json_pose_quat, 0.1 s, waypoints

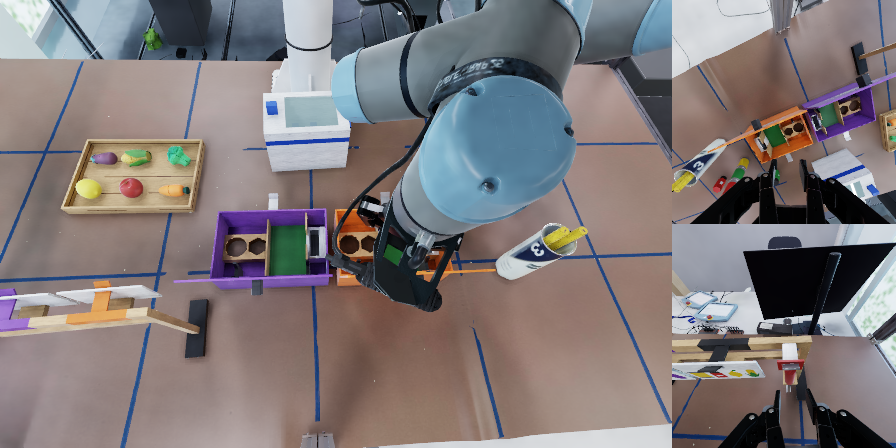R 672 -771 241, 64 2 -77, 4 -100 0, 40. L 666 122 359, -24 7 -97, -42 -90 4, 40. Camera 850 -8 793, -43 7 -90, 7 100 5
{"right": {"position": [0.672, -0.771, 0.241], "rotation": [0.005, -0.940, -0.019, -0.341], "gripper": 0.040}, "left": {"position": [0.666, 0.122, 0.359], "rotation": [0.007, -0.967, 0.219, 0.128], "gripper": 0.040}}

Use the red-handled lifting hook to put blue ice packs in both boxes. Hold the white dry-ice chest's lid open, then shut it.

{"right": {"rotation": [0.006, -0.941, -0.016, -0.338]}, "left": {"position": [0.633, 0.108, 0.376], "rotation": [0.013, -0.948, 0.301, 0.103]}}
